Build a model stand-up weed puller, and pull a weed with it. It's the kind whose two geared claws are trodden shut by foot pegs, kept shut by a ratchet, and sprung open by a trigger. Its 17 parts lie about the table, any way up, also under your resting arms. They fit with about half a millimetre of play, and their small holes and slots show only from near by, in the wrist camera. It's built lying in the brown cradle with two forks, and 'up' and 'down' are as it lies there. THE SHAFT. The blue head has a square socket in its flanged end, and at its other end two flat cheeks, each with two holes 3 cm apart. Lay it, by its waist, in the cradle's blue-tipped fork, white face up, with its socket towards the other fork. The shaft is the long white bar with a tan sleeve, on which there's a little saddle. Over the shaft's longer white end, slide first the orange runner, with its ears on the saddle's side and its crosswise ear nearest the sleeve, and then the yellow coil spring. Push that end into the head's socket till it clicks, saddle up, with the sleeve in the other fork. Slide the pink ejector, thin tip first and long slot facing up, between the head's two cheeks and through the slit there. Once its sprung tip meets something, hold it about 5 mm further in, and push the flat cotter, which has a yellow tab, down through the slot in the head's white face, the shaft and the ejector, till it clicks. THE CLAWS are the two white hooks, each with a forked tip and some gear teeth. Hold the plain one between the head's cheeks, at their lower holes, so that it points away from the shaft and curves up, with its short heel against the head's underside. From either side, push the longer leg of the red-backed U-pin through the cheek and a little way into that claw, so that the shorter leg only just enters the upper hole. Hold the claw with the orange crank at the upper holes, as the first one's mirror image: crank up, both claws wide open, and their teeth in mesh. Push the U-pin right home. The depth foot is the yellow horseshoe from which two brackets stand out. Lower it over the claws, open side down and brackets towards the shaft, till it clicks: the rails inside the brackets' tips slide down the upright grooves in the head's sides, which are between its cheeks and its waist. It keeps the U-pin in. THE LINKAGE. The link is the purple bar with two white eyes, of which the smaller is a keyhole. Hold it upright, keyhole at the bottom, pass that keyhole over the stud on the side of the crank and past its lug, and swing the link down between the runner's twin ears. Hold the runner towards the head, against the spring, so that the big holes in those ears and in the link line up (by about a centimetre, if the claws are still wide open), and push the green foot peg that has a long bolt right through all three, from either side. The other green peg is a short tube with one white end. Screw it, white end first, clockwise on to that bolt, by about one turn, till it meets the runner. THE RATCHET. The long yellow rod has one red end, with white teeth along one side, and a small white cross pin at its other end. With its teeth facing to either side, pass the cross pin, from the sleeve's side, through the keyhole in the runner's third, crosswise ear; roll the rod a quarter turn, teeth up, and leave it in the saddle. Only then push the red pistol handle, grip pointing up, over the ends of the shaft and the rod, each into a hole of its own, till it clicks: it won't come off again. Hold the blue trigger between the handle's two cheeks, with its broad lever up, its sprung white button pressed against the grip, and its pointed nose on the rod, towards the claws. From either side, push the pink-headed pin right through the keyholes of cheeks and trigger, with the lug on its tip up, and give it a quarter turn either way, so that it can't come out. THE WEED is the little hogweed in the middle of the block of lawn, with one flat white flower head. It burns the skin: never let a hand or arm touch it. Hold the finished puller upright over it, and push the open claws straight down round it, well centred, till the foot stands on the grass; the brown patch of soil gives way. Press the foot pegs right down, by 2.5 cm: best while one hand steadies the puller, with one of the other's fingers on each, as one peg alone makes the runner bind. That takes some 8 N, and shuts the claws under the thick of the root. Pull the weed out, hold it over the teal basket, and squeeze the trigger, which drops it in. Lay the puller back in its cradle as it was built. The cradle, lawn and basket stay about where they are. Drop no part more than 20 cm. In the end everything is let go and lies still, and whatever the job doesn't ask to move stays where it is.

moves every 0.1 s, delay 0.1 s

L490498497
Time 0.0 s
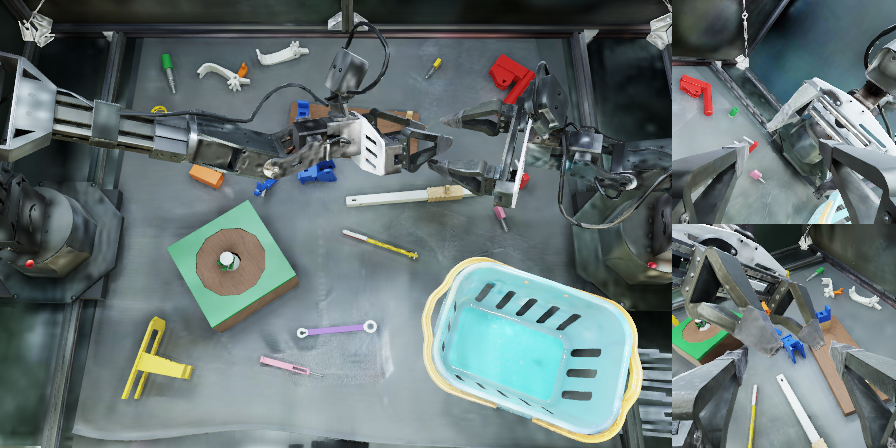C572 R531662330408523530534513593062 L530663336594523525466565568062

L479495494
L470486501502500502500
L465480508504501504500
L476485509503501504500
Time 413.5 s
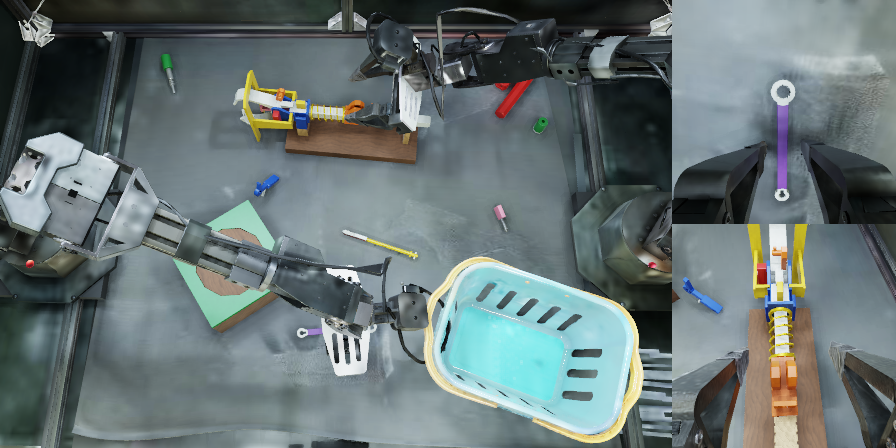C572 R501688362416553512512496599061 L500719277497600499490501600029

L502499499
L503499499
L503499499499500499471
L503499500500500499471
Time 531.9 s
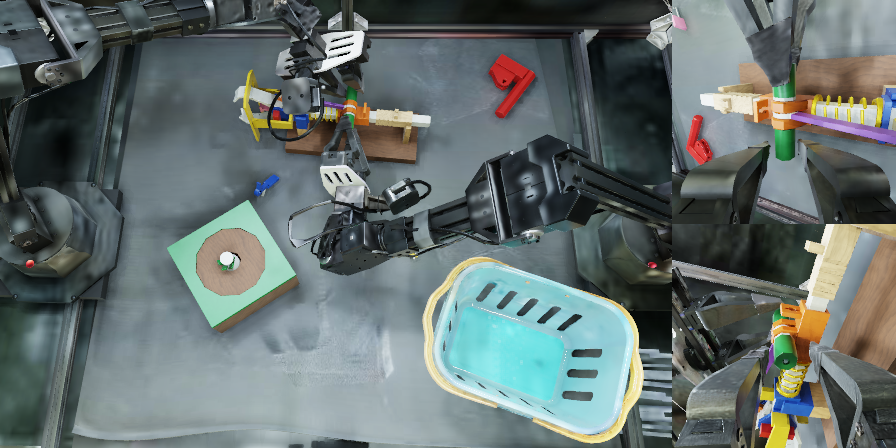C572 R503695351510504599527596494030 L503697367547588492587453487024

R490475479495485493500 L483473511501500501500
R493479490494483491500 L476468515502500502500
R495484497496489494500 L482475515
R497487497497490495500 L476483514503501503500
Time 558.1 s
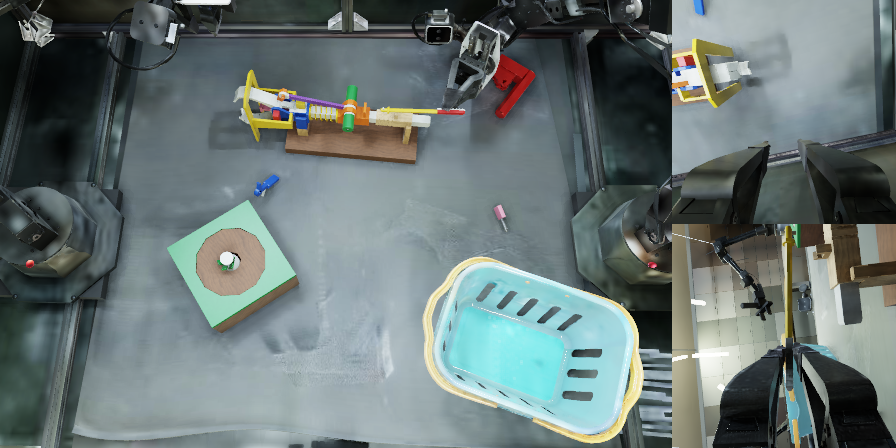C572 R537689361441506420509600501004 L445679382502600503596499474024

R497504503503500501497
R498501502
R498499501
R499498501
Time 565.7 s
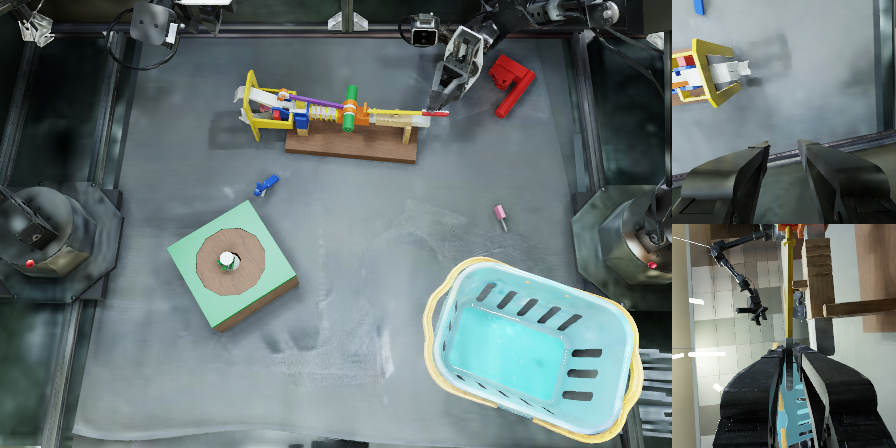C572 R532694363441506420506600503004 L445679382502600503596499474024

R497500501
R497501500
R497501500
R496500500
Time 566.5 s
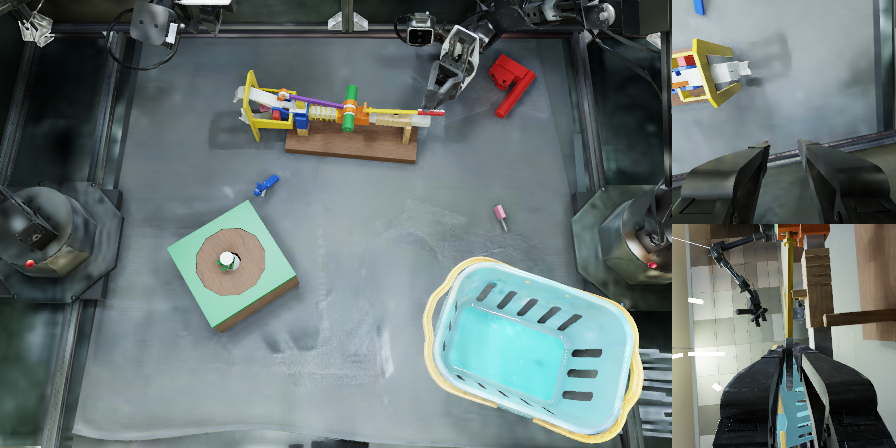C572 R530694363441506420505600503004 L445679382502600503596499474024

R496500501
R496500500
R497500500
hold
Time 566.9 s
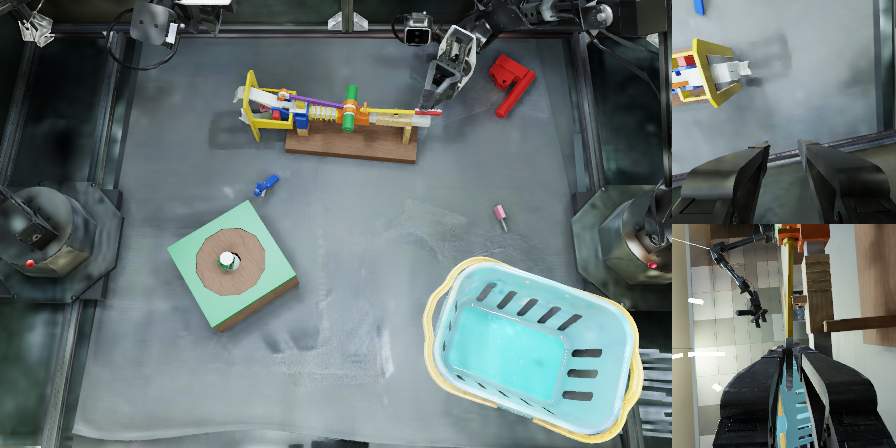C572 R529694363441506420505600503004 L445679382502600503596499474024

hold
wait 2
R499500500506499500497
R499500500511499499497
R500499500515499499497
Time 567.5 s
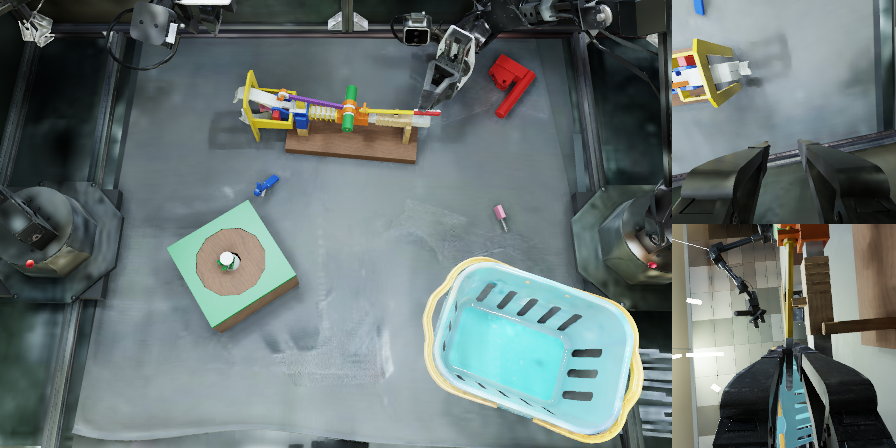C572 R528694363441508420506600505004 L445679382502600503596499474024

R500498499517498499497
R501498499518499499497
R501497499517499499497
R501498499517499498497
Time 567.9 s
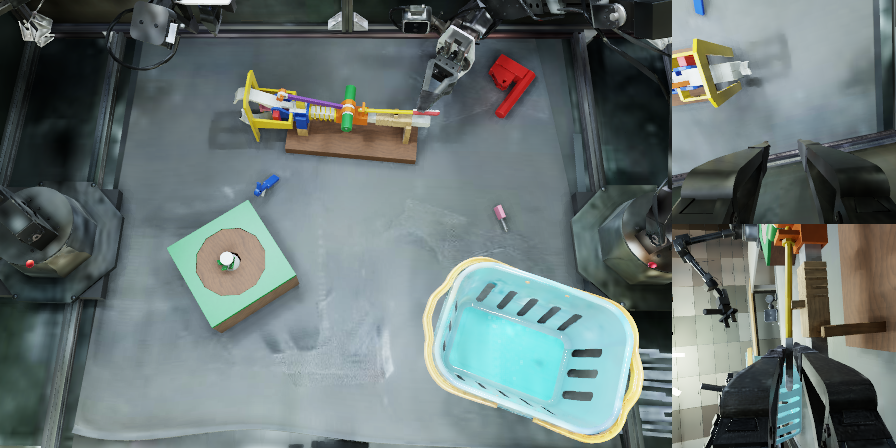C572 R528694363442523422507597524004 L445679382502600503596499474024

R502498499517499498497
R502498499517499499497
R502498498517499499497
R502498498517499499497
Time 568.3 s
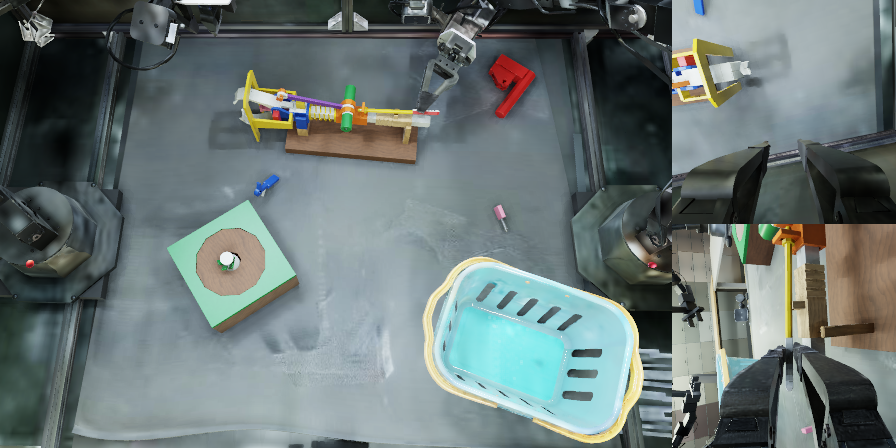C572 R528693363444539427508590543004 L445679382502600503596499474024

R502498498517499498497
R502498499517499498497
R502498499517499499497
R502498499517499499497
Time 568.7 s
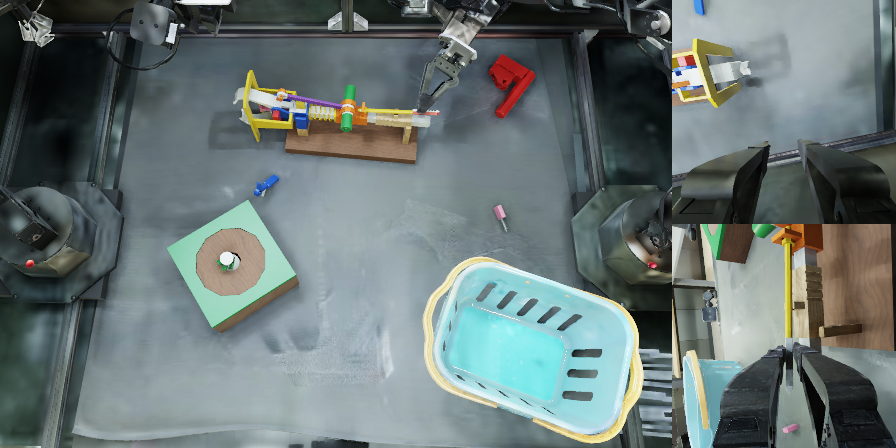C572 R528693362446554436508580560004 L445679382502600503596499474024

R502498498517499499497
R502498498511500499497
R502498499505500500497
R502498499
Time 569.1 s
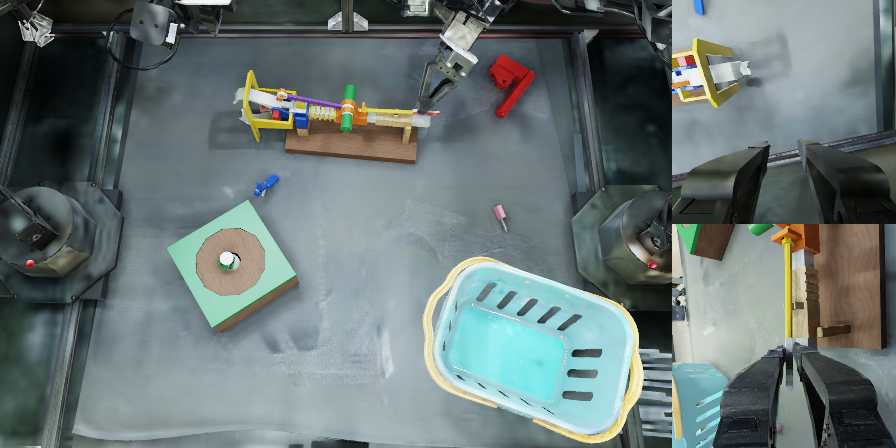C572 R528692362447564444509569572004 L445679382502600503596499474024

R502498499
R502498499
R502498499
R501499499
hold
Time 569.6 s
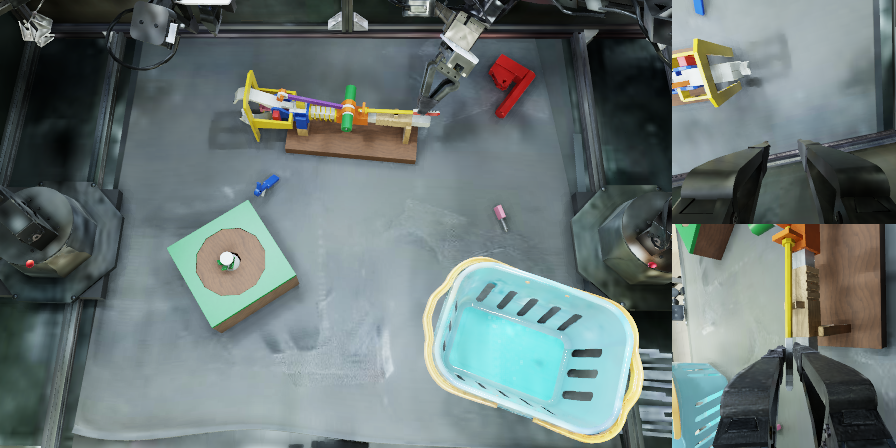C572 R528692362447565445509569572004 L445679382502600503596499474024

hold
hold
R501499500506500499497
R501499500512500499497
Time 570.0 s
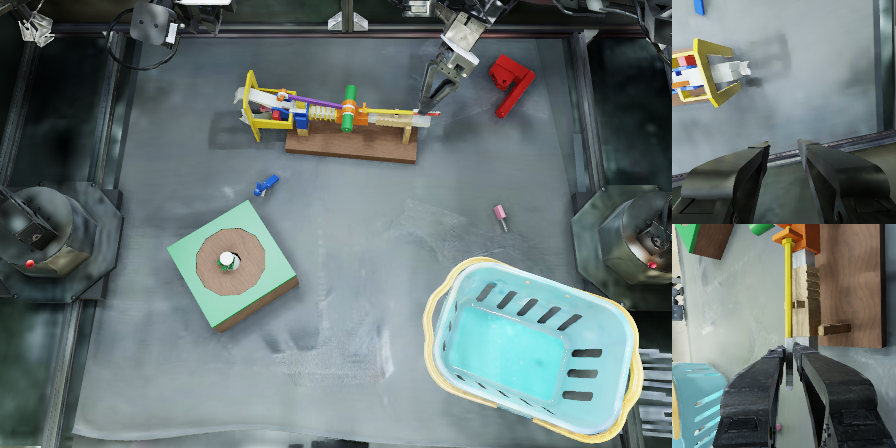C572 R528692362447565446509568573004 L445679382502600503596499474024

R500499500515499499497
R500501499515499499497
R500501500515499499497
R501502500516499499497
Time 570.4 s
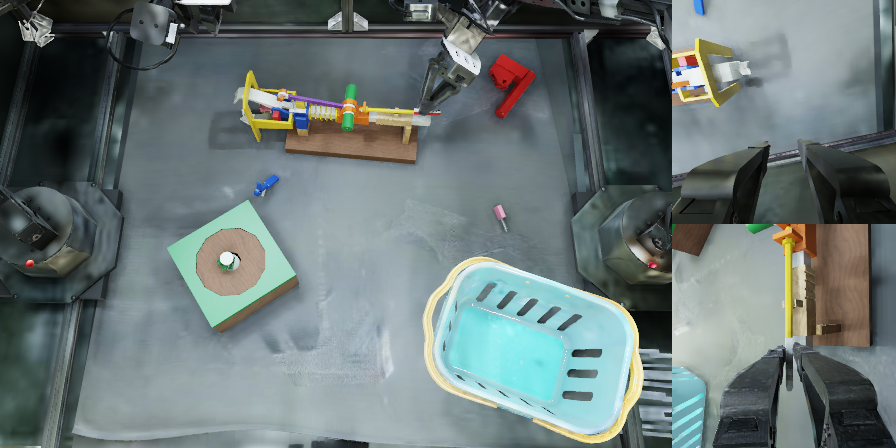C572 R528691361448574457509554584004 L445679382502600503596499474024

R501502500516499499497
R500502500516500499497
R500502500516500499497
R500503500516500499497
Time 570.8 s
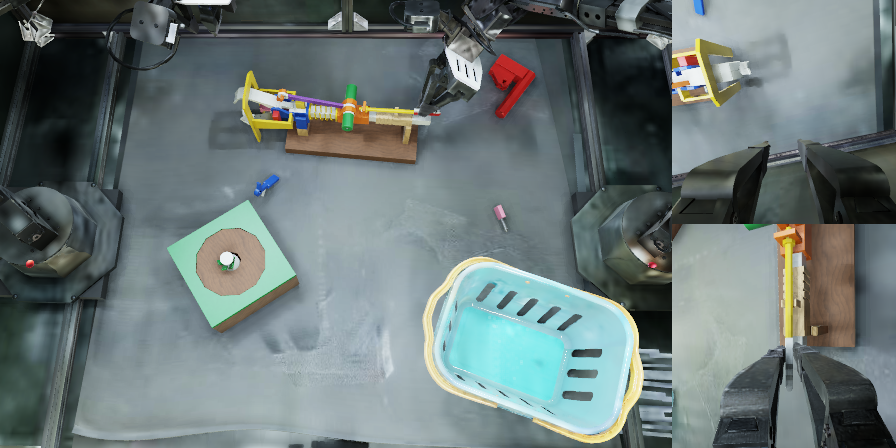C572 R528691360449581472508537593004 L445679382502600503596499474024

R500503500516500499497
R501504500515500499497
R501504501515500499497
R500504501515500499497
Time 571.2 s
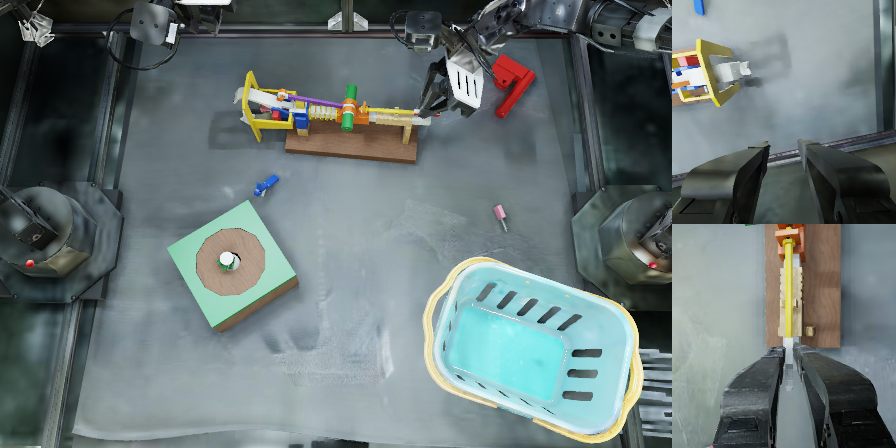C572 R528691359449585488507517598004 L445679382502600503596499474024

R500504501516501499497
R500504501516501499497
R500504501510501500497
R500503501505501500497
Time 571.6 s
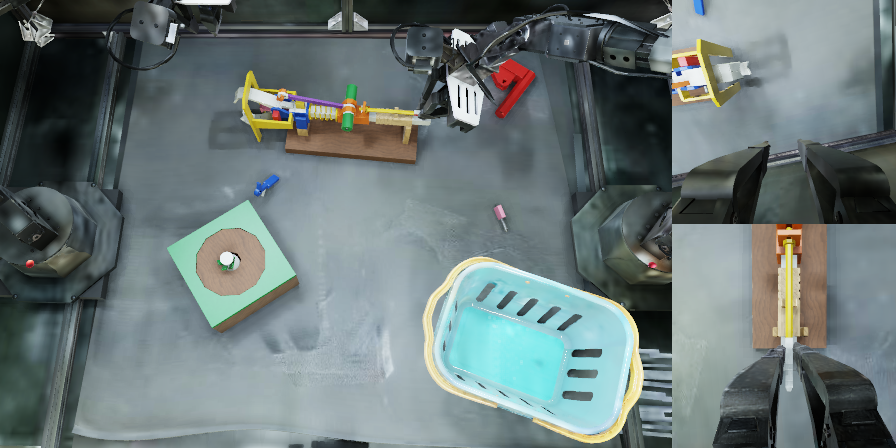C572 R528691358449586504507499600004 L445679382502600503596499474024

R500503502
R500503502
R500503502
R500503502
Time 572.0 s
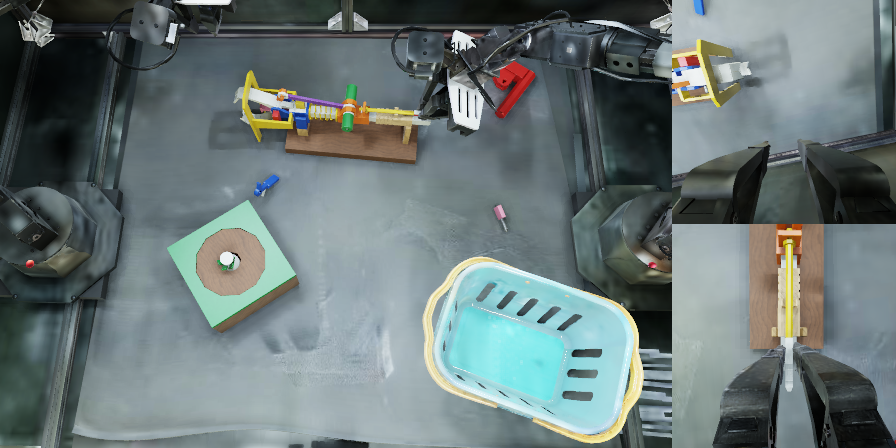C572 R528691358449586507506496600004 L445679382502600503596499474024

R500503501
R500503502
R500503502
R500504502
R500503502
R500503502
R500503502
R500503502
R500503502
R500504502
R500503502
R500503501
R500503501
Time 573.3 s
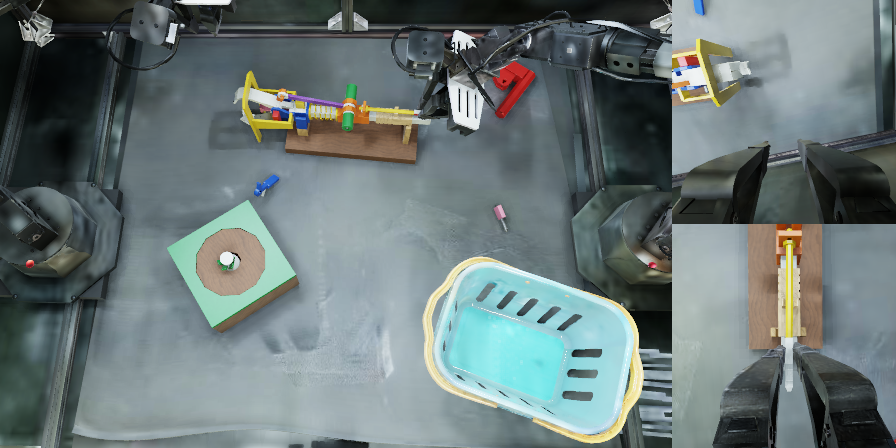C572 R528691358449586508507496600004 L445679382502600503596499474024

R500503501
R500503501
R500503501
R500503501
R500503501
R500503501
R501504501
R501504501
R501504501
R501504501
R501504501
R501504501
R501504501
R501504501
R501504501
R501504501
R501504501
R500502501
hold
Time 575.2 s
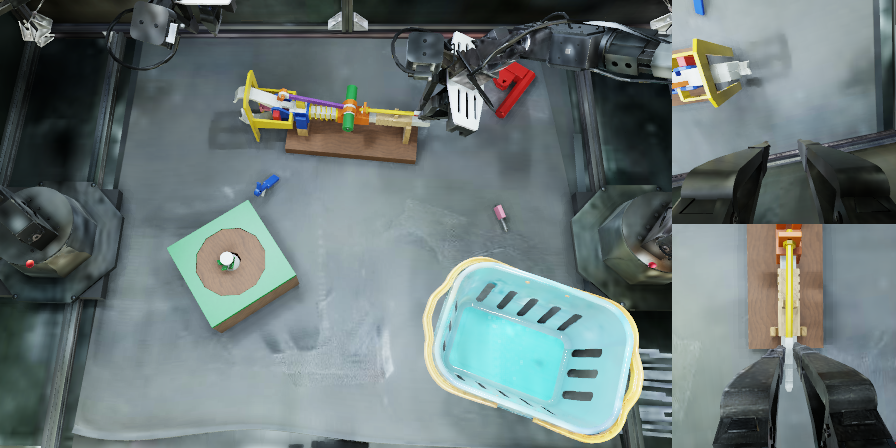C572 R528692358449586507508496600004 L445679382502600503596499474024

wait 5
R500500500500500500514
R500500500500500500513
R500499500500500500509
hold
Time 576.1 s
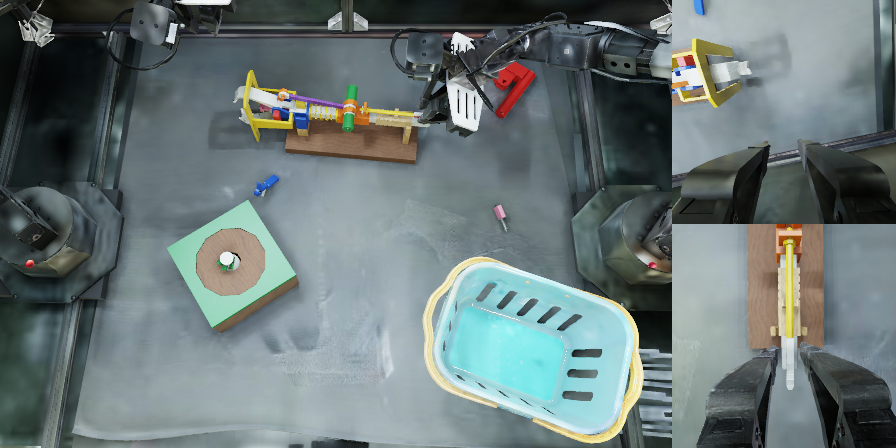C572 R528693358450586507508496600015 L445679382502600503596499474024

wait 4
R508490500
R516481499
R525478500498504498500
R532483500495509495500
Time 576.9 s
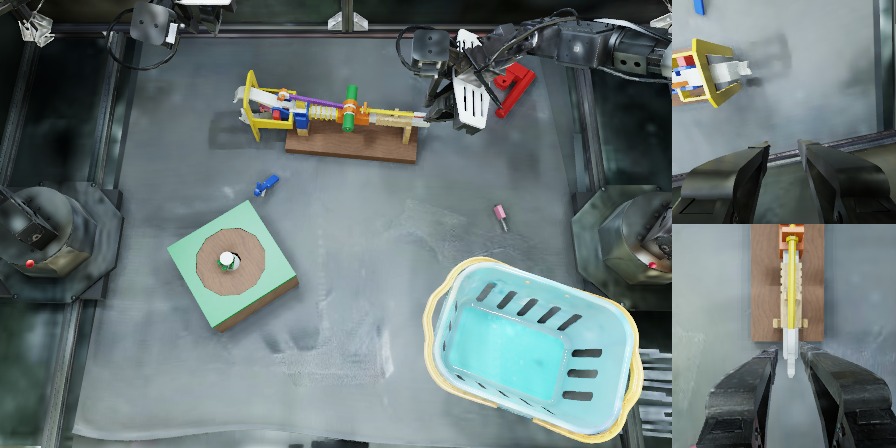C572 R531689358450587506507497600016 L445679382502600503596499474024

R530496500493514492500
R526506501492516490500
R523511501493517489500
R523513502494517488500
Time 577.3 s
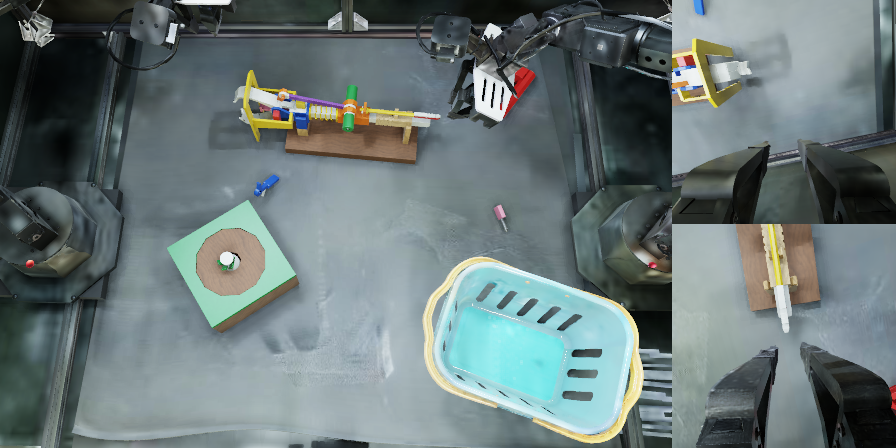C572 R540688358460591506524504597016 L445679382502600503596499474024

R523513503495518488500
R524514503495518488500
R524513503496518488500
R524513503496518488500
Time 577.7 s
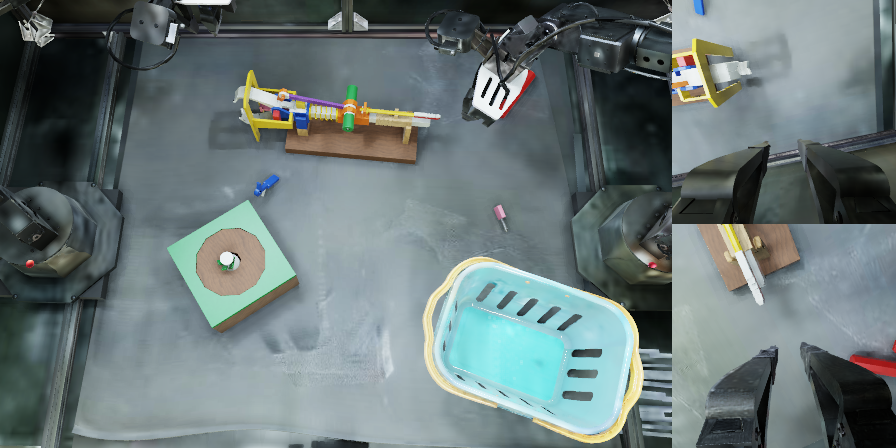C572 R547692360474596508547506588016 L445679382502600503596499474024

R524511504498519488516
R524511505499519488516
R524510505500519489509
R524509506501519489500
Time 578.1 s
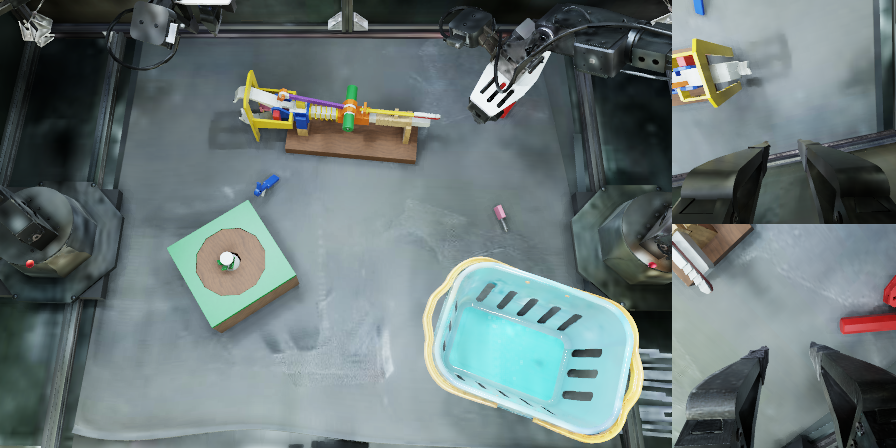C572 R554695362489599510569500573031 L445679382502600503596499474024

R523507507502519489500
R523506507502519489500
R522506507504519490500
R520506507505518490500
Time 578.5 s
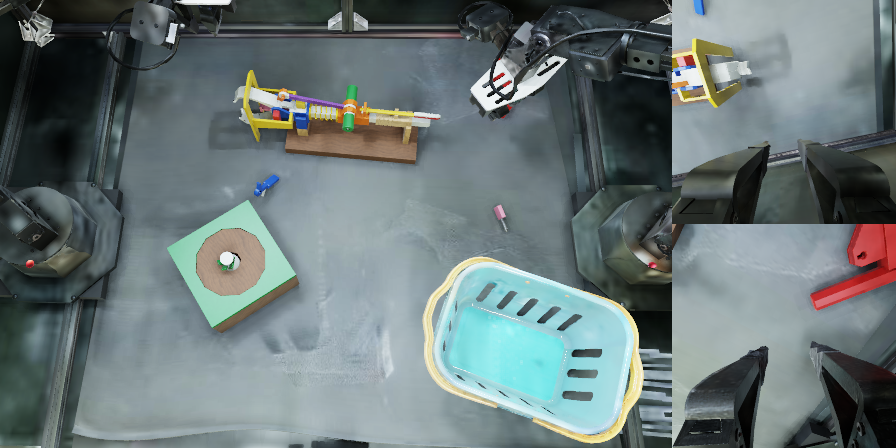C572 R562697365504599513585490553031 L445679382502600503596499474024

R518507507506518491500
R516508504507518491500
R513509504508517491500
R511509503509517492500
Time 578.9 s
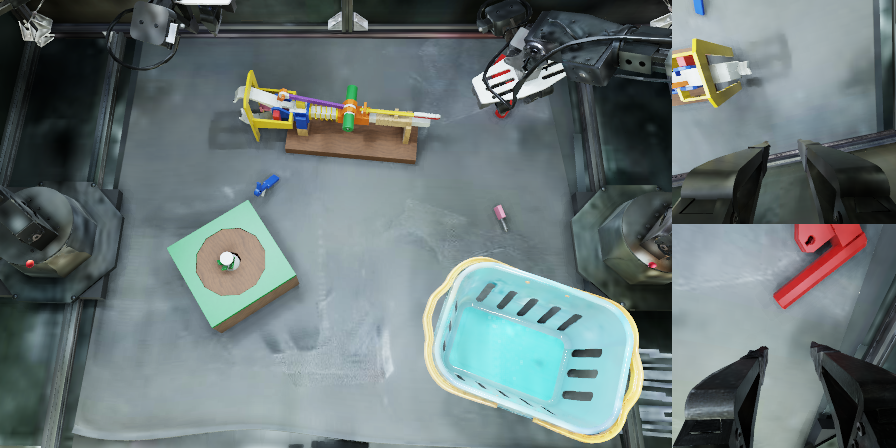C572 R567699368517597517594479528031 L445679382502600503596499474024

R510508504510516492500
R510508505511516493500
R508507506512515494500
R508506506513515494500
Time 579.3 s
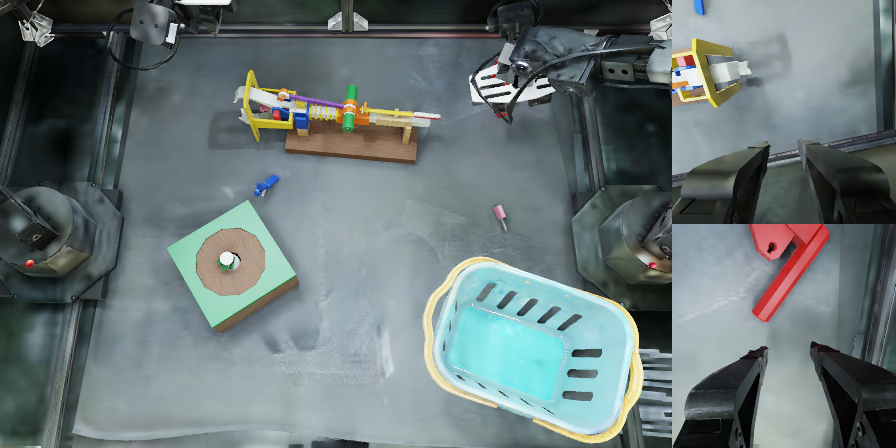C572 R570701370528593524595470502031 L445679382502600503596499474024

R507506506514515495500
R506505507515514496500
R504504508516513497500
R504503508517513498500
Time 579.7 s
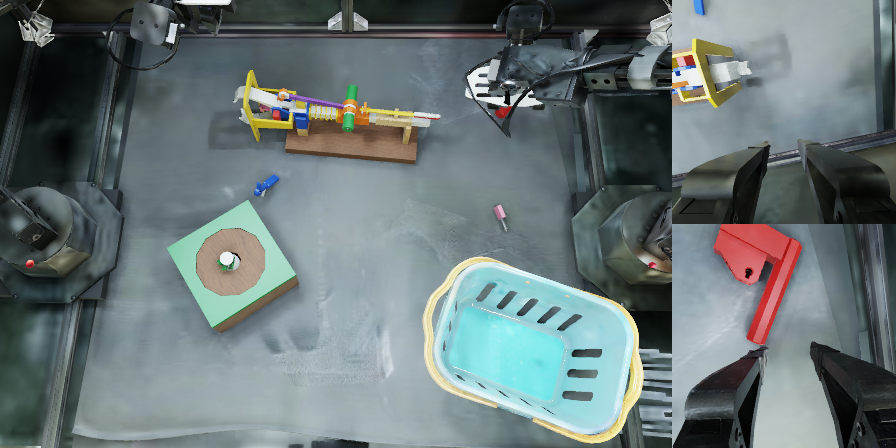C572 R572703372537587533592470476031 L445679382502600503596499474024

R503503508517512499500
R501502508518511500500
R500501508517509501500
R499500508516508501500
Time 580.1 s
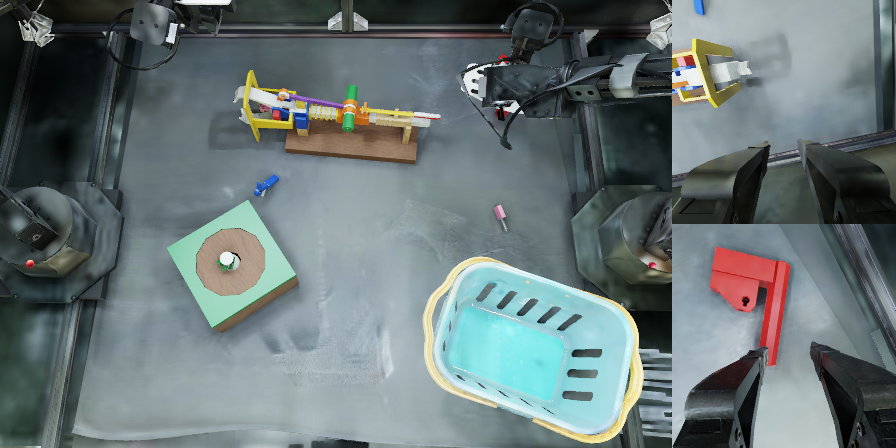C572 R572703375542580543586479454031 L445679382502600503596499474024

R500500506512505501500
R499500506512505501500
R498499506513505502500
R498499505512504502500
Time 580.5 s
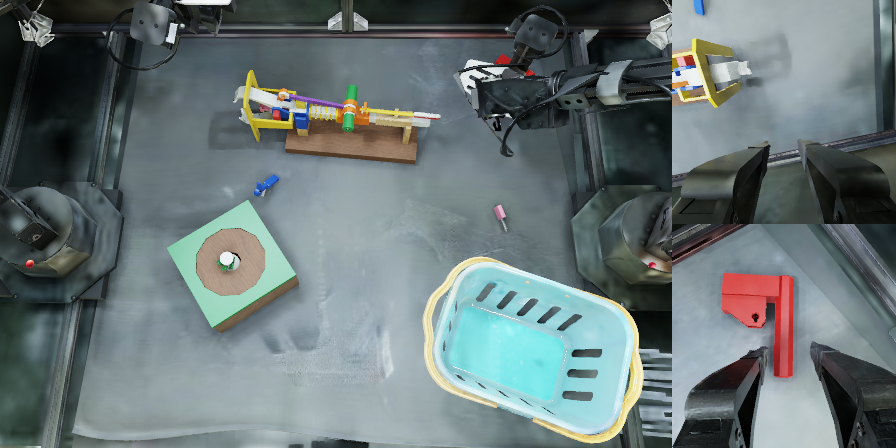C572 R571703377544574551582492443031 L445679382502600503596499474024

R500499503507501500500
R501500500503499499500
R502500500
R502500500
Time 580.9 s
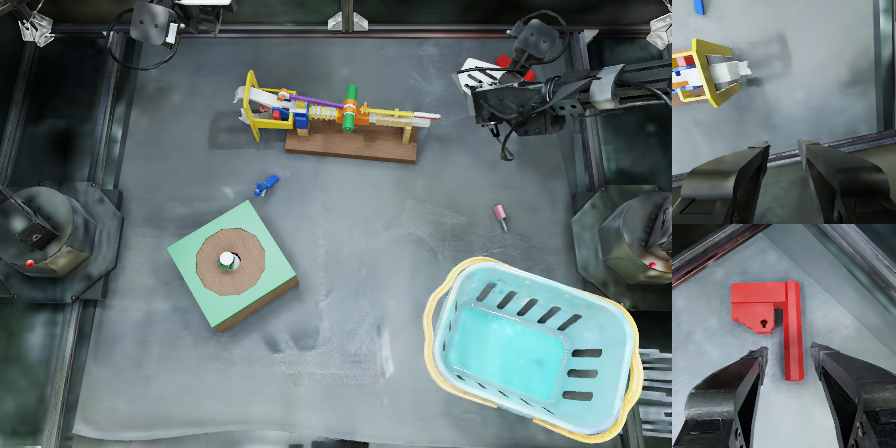C572 R570703378543571555580498440031 L445679382502600503596499474024

R502501499
R503500499
R502500499
R502500499
hold
R502500499
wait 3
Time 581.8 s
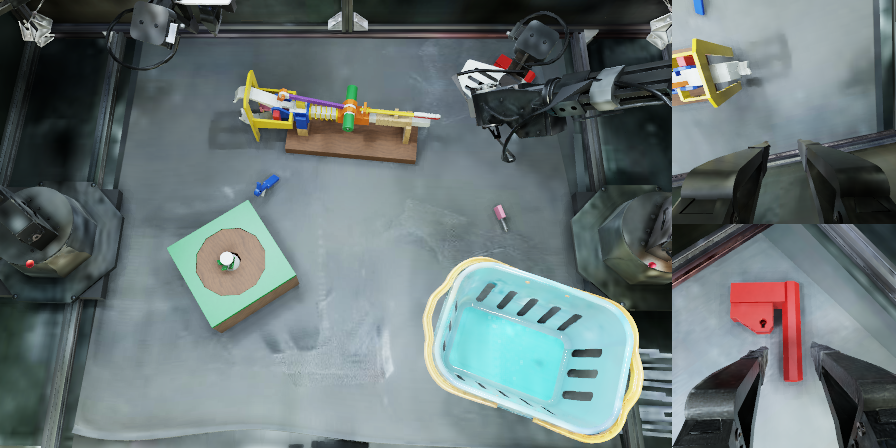C572 R570703377544570556580498441031 L445679382502600503596499474024

hold
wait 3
R502508501500501499500
R504516503
R503514502
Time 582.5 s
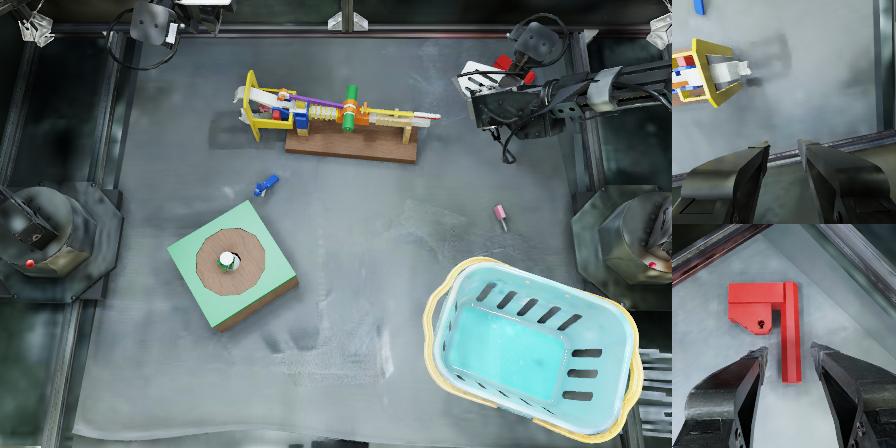C572 R571704377544570556580497440031 L445679382502600503596499474024

R504513503501501500500
R505513503
R505513503
R504512503
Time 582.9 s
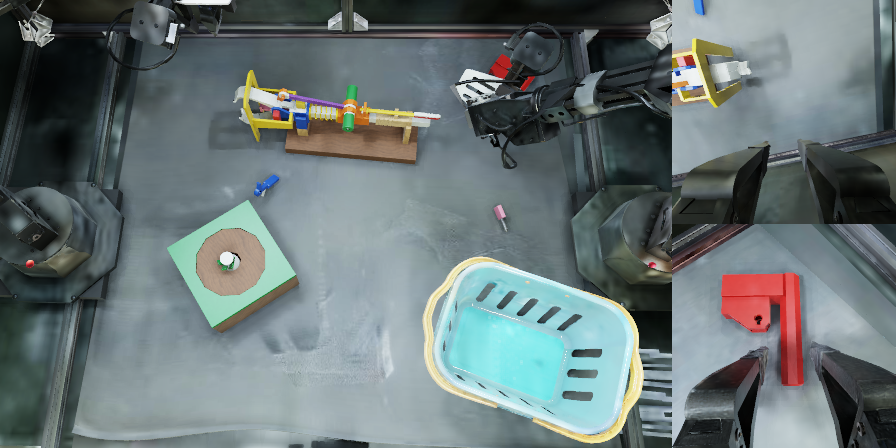C572 R571709378544569557580498440031 L445679382502600503596499474024

R504510504
R505509503
R506508504
R505508504
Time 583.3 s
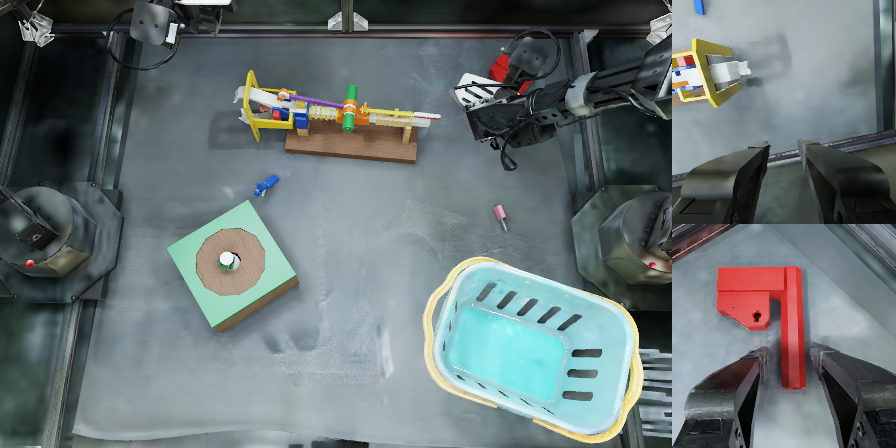C572 R571712378544569557581498441031 L445679382502600503596499474024

R505508504
R505505503
R504503502
R504501501
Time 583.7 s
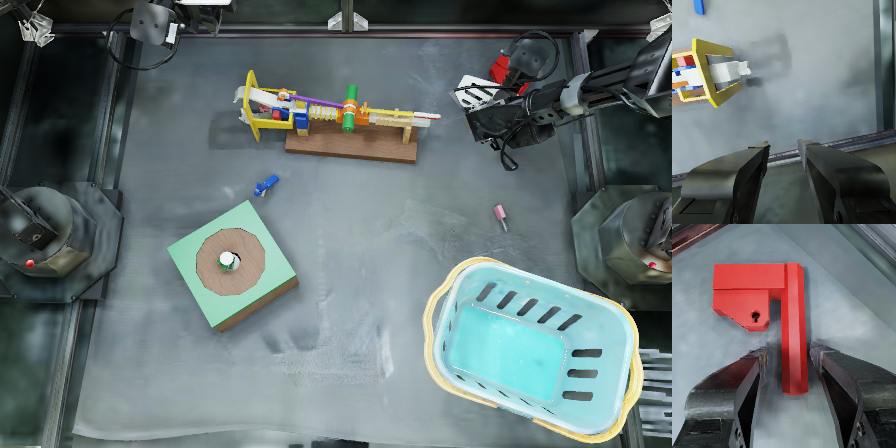C572 R572714379544569557581498441031 L445679382502600503596499474024

R504501502
R504501501
R504500502
R504501501
R504501501
R504501501
R504501501
R504501501
R503500501
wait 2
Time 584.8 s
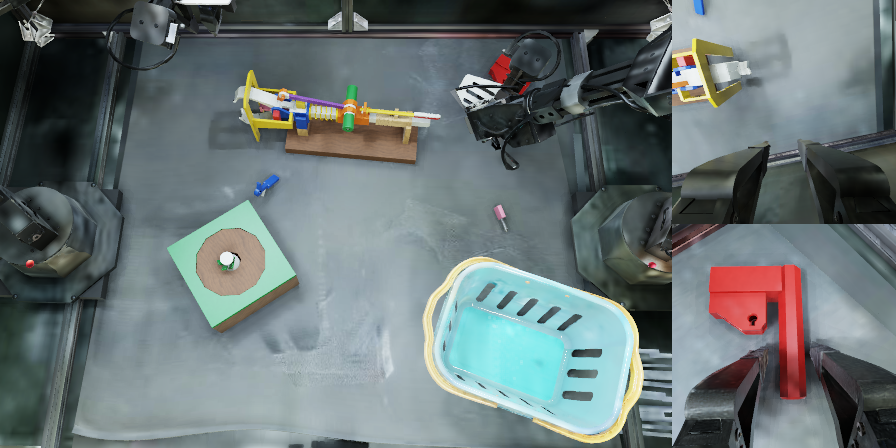C572 R572714379545569557580498440031 L445679382502600503596499474024

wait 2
R501500500500501499495
R501500501500501499495
R500500500500500500471
R499500501500500500473
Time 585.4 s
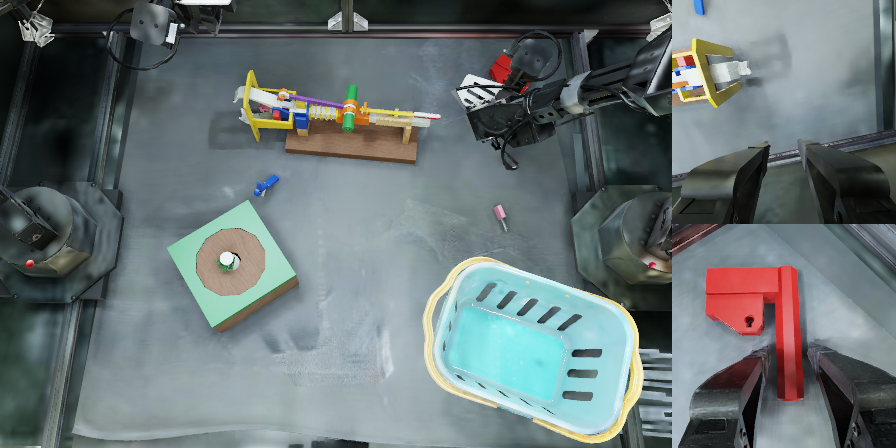C572 R573714379546569557580497439023 L445679382502600503596499474024

R499500501500500500483
R499500501500500500483
R499500501500500500483
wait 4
R502487500
R504474500
R512464499496503498490
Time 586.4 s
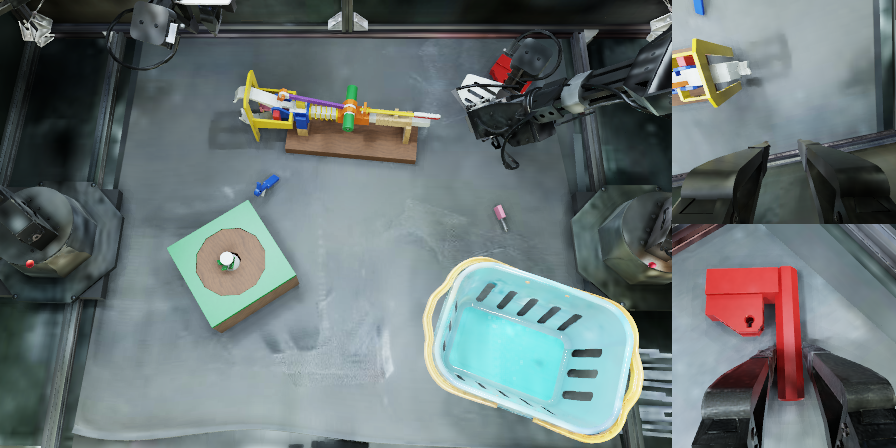C572 R573713379546569556580496440019 L445679382502600503596499474024

R518462496492506495490
R520469493488509494490
R516475490485510495490
R512480487483509496490
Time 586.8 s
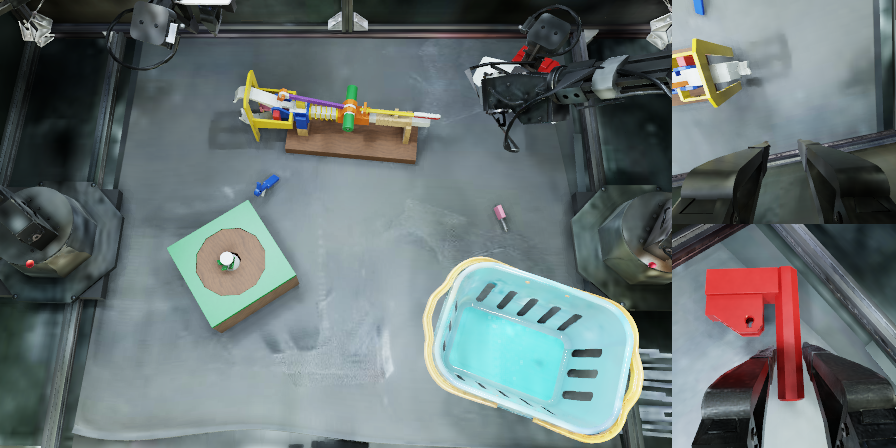C572 R580703377556571543574481436019 L445679382502600503596499474024

R509480486482508498490
R505482485482506500490
R502483484481506501490
R499484484481505503490
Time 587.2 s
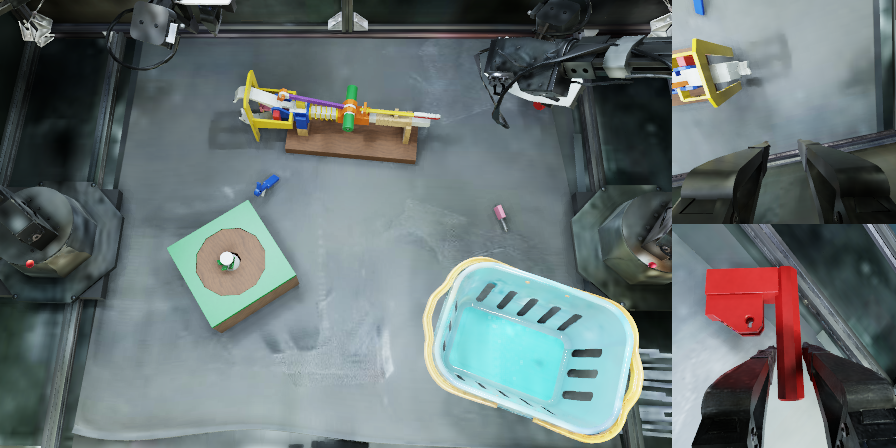C572 R585699373563576519567460438019 L445679382502600503596499474024

R498486484481504505490
R495487484482503506490
R493488485482503507490
R490488486482503508490
